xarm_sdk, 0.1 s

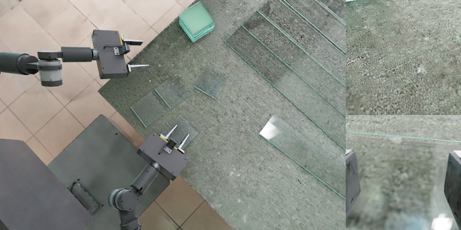R 480 -136 20, 87 11 -48, 13 -99 0, 46. L 582 161 88, 74 -46 -48, -52 -85 1, 85. Base. Head 0 48. Camera 412 -165 885, 11 11 -99, 70 -72 0
right.set_servo_cartesian([480.4, -136.0, 19.9, -179.8, -61.3, 7.1])
right.set_gripper_position(451)
left.set_servo_cartesian([582.4, 160.7, 88.0, 179.4, -61.2, -31.1])
left.set_gripper_position(837)
base.move(0.0, 0.0, 0.0)
head.move(0.0, 47.9)

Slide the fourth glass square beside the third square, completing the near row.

right.set_servo_cartesian([466.8, -126.4, 19.9, -179.8, -61.3, 7.1])
right.set_gripper_position(450)
left.set_servo_cartesian([582.4, 160.7, 88.0, 179.4, -61.1, -31.1])
left.set_gripper_position(834)
head.move(0.0, 47.7)
